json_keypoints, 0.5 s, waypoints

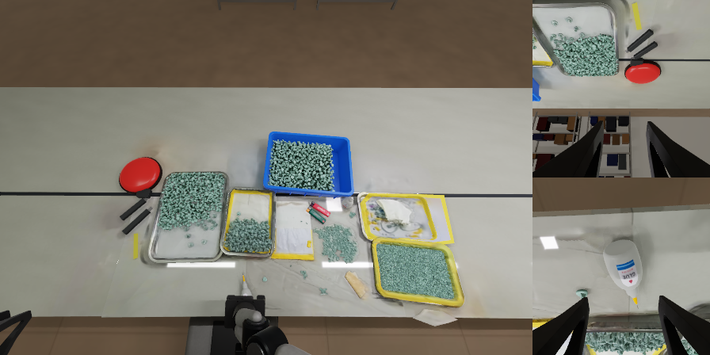R 291 -117 69, 26 4 -96, 0 100 4, 56. L 281 254 366, 59 1 -81, 0 100 1, 34. Camera 338 -176 791, 45 0 -89, 1 -100 0
{"right": {"points": [258.8, -121.6, 184.3, 290.6, -155.0, 67.1, 290.4, -78.6, 70.2]}, "left": {"points": [210.2, 252.6, 463.7, 280.6, 281.0, 366.9, 280.6, 227.0, 366.1]}}

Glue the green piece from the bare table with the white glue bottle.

{"right": {"points": [257.3, -123.2, 170.3, 301.7, -149.9, 55.6, 283.2, -76.3, 56.5]}, "left": {"points": [210.2, 252.6, 463.7, 280.6, 280.9, 366.9, 280.6, 227.1, 366.1]}}
